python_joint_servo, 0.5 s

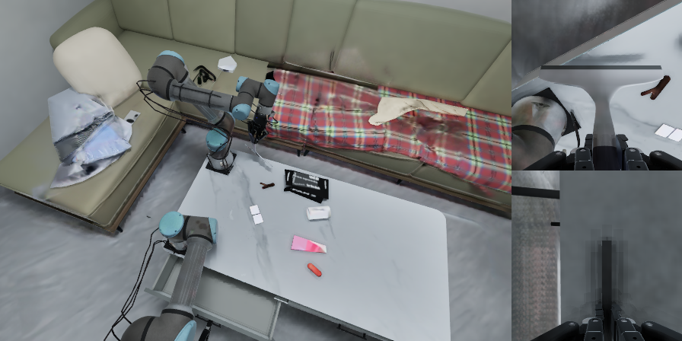R joints 14 -18 72 -56 -77 -89, 276 -573 57, 0 100 -3, 1 3 100, 11. L joints 98 -123 129 -84 -114 128, 197 304 408, -14 -43 -89, 89 -45 7, 28. Camera 463 -425 1453, -16 46 -87, 94 33 0
right.servo_j([0.236, -0.311, 1.252, -0.973, -1.336, -1.559])
right.gripper.move(0.011)
left.servo_j([1.714, -2.143, 2.254, -1.459, -1.986, 2.242])
left.gripper.move(0.028)

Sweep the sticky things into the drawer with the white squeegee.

right.gripper.move(0.000)
left.servo_j([1.621, -2.179, 2.273, -1.409, -1.992, 2.135])
left.gripper.move(0.000)
